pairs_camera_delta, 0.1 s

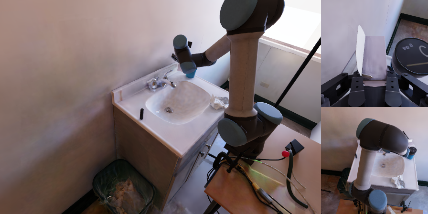R 147 -304 1170, 16 12 98, 94 30 -19, 31. Camera 626, 12 -75 -65

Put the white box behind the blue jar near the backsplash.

position x=+1 y=+1 z=+2 rotation rx=-0.1 ry=-0.1 rz=+0.0 grip=-31
